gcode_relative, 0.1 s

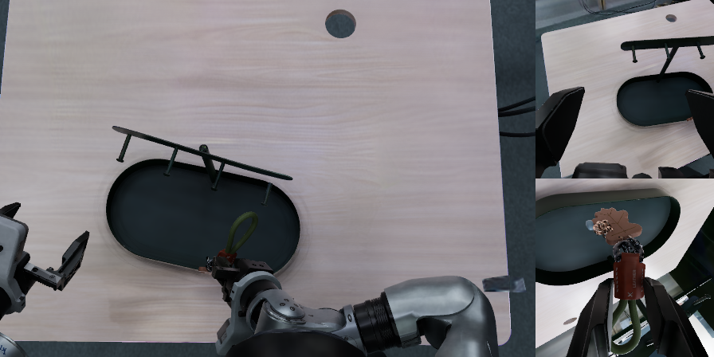R 202 88 140, 46 43 -78, 2 87 49, 23. L 220 282 288, 76 -30 -57, -35 -94 3, 82. Camera 116 31 1065, 21 1 -98, 4 -100 0

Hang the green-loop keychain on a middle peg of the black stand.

T1 G91 G1 X0.7 Y4.0 Z-0.2 A-1.3 B-3.3 C0.5 S18.5
